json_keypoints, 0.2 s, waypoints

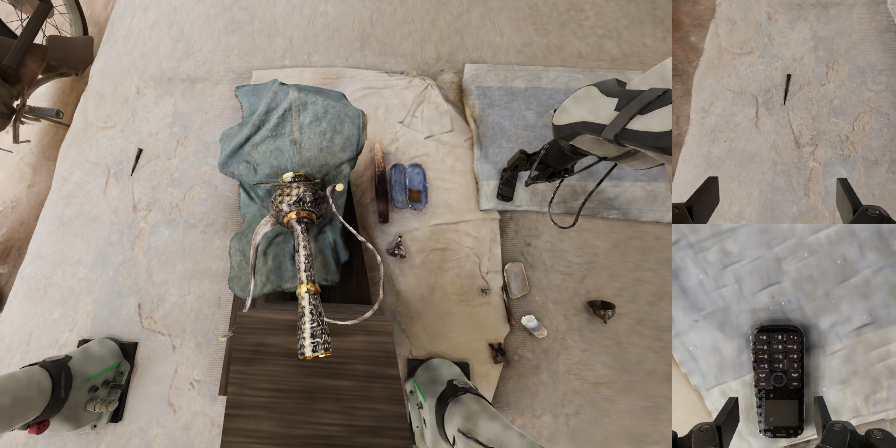R 585 -713 58, -12 5 -99, -30 -96 -1, 60. L 353 525 390, 47 0 -88, 1 -100 1, 88. Camera 298 -197 685, 20 3 -98, 5 -100 -2
{"right": {"points": [599.7, -718.9, 177.2, 597.0, -674.6, 58.8, 573.4, -751.0, 57.7]}, "left": {"points": [295.9, 525.6, 496.0, 353.3, 471.2, 390.9, 352.2, 578.9, 389.8]}}

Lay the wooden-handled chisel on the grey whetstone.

{"right": {"points": [560.9, -714.9, 195.1, 554.5, -671.9, 76.3, 534.2, -749.3, 76.3]}}
